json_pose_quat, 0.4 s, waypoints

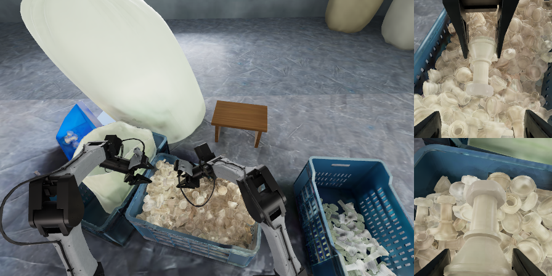R 383 73 374, -5 82 -57, 100 5 -2, 47. L 379 188 444, 3 -79 -62, -100 -5 1, 64. Camera -64 -54 1156, 67 0 -74, -1 -100 -1
{"right": {"position": [0.383, 0.073, 0.374], "rotation": [0.340, -0.615, -0.639, -0.312], "gripper": 0.047}, "left": {"position": [0.379, 0.188, 0.444], "rotation": [0.304, 0.652, -0.620, 0.314], "gripper": 0.064}}

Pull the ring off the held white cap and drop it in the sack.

{"right": {"position": [0.381, 0.073, 0.399], "rotation": [0.364, -0.604, -0.626, -0.333], "gripper": 0.003}, "left": {"rotation": [0.304, 0.653, -0.619, 0.314]}}
